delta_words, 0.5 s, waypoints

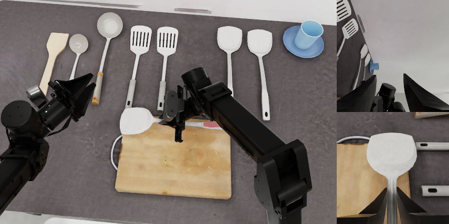R -5 795 347, -66 75 1, 6 4 100, 13. L -187 625 374, 65 1 76, 0 -100 2, 39. Camera 854, 2 90 43, 100 -2 0

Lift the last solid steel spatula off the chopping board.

R right 4 up 43 away 18 tipnear 11 cw 10 tipleft 11 close 13 L right 0 tipaway 0 open 1
